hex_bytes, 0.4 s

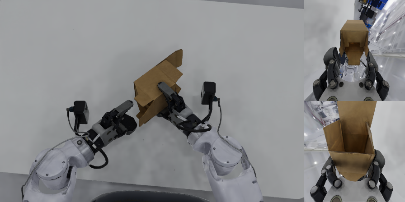R 18 1063 198, -66 24 71, -2 94 -34, 92. L -56 1047 143, 73 25 63, -3 -92 40, 79. Camera 1211, 0 99 16, 100 0 0

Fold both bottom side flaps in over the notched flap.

80080080080080080083A80380593B80380A7FD149
